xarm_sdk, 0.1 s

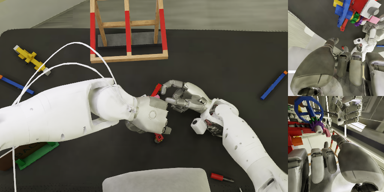R 466 -26 145, -25 89 39, -80 -42 43, 22, tips -48 -75 196, -44 -103 195, -28 -73 100, -8 -77 94, 10 -85 84. L 356 12 191, 12 -10 -99, 9 -99 11, 33, tips -51 72 195, -49 113 193, -28 77 99, -7 79 94, 11 85 83. Camera 170 35 1015, 32 1 -95, 2 -100 0
right.set_servo_cartesian([466.5, -26.4, 144.8, 47.6, 54.7, 159.2])
right.set_gripper_position(193)
right.move_thumb(-47.7, -75.4, 195.8)
right.move_index(-44.3, -102.6, 195.3)
right.move_middle(-28.2, -73.2, 99.6)
right.move_ring(-8.3, -77.1, 94.0)
right.move_little(10.1, -84.6, 84.0)
left.set_servo_cartesian([355.8, 11.5, 191.2, 173.7, -6.1, 6.1])
left.set_gripper_position(293)
left.move_thumb(-50.7, 71.7, 194.8)
left.move_index(-48.8, 113.0, 193.0)
left.move_middle(-28.2, 76.6, 99.0)
left.move_ring(-7.4, 79.0, 93.8)
left.move_little(11.1, 85.4, 83.4)

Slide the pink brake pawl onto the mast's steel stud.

right.set_servo_cartesian([444.6, -54.6, 150.5, 61.1, 63.6, 172.3])
right.set_gripper_position(220)
right.move_thumb(-47.4, -76.1, 195.5)
right.move_index(-44.1, -102.1, 195.1)
right.move_middle(-28.3, -73.3, 99.5)
left.set_servo_cartesian([359.2, 19.8, 195.1, 172.6, -7.1, 6.2])
left.set_gripper_position(319)
left.move_thumb(-50.3, 72.5, 194.6)
left.move_index(-48.5, 112.1, 192.8)
left.move_middle(-28.1, 76.6, 99.1)
left.move_ring(-7.5, 79.1, 93.8)
